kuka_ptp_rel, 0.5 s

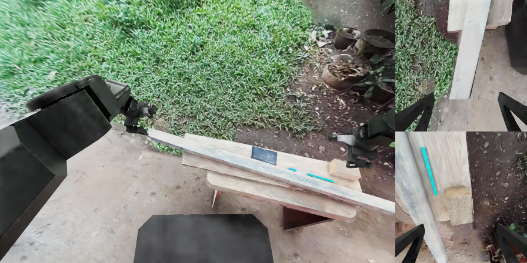R joints -32 46 36 -40 17 65 20, 474 -549 140, -4 -16 -99, 92 -39 2, 94. L joints 55 -10 -66 4 -43 -52 44, 622 232 125, -2 -42 -91, -99 13 -4, 83. Torso joints 116. Base. Camera 218 26 755, 51 0 -86, -1 -100 0

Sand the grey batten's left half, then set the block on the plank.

R: PTP_REL {A1 -1.44, A2 0.86, A3 2.28, A4 -0.02, A5 1.69, A6 2.09, A7 -1.00}
R: GRIP(93.8)
L: PTP_REL {A1 0.79, A2 0.00, A3 -0.93, A4 0.48, A5 -1.78, A6 -2.07, A7 2.35}
L: GRIP(82.7)
SET_torso({t1 7.7})
